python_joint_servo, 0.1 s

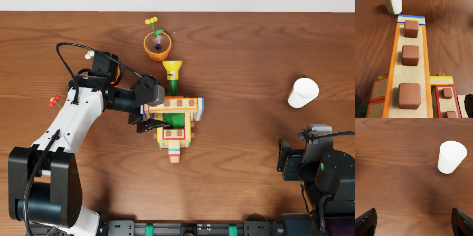R joints 4 26 37 -48 1 1, 208 -246 223, 81 1 -59, 2 -100 0, 66. L joints -7 98 66 -44 60 73, 315 65 173, 2 -87 -49, -100 -3 0, 90. Camera 24 31 901, 34 0 -94, 0 -100 0
right.servo_j([0.064, 0.450, 0.651, -0.829, 0.015, 0.020])
right.gripper.move(0.066)
left.servo_j([-0.130, 1.716, 1.152, -0.774, 1.050, 1.281])
left.gripper.move(0.090)

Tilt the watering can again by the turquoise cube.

right.gripper.move(0.067)
left.servo_j([-0.128, 1.714, 1.154, -0.772, 1.049, 1.283])
